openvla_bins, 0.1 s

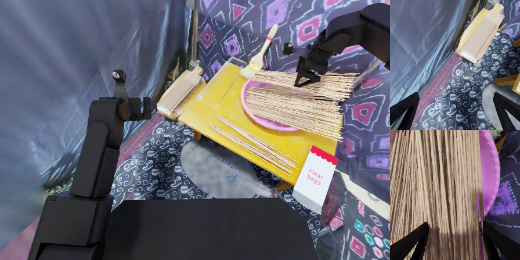R 364 -182 606, -9 42 90, 34 -84 43, 68. L -207 -77 580, -1 -20 98, 100 -1 1, 99. Base. Camera 805, 0 -50 -86

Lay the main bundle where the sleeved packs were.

128 125 126 129 127 129 157 128 128 128 128 128 128 255 128 128 128
